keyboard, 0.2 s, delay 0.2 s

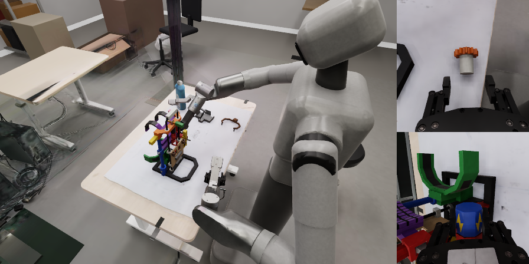R -103 740 760, -55 68 -49, 30 71 64, 32. L 79 797 564, 17 47 87, 98 1 -19, 46. Camera 844, 0 69 72, 100 0 0

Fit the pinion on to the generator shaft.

R> x9 L> d3 f8 w15
